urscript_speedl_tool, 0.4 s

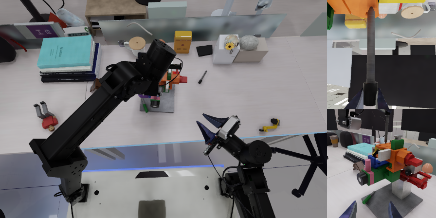R 140 547 192, -74 -1 68, 68 3 74, 34. L -24 446 373, 6 56 83, -100 0 8, 14. Camera 793, 1 92 39, 100 -1 0

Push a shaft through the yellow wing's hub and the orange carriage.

speedl(in_tool([0.000, 0.000, 0.000, 0.00, 0.00, 0.00]), a=5) # right
rq_move(154) # right
speedl(in_tool([-0.002, -0.026, 0.011, 0.00, -0.07, 0.04]), a=5) # left
rq_move(255) # left
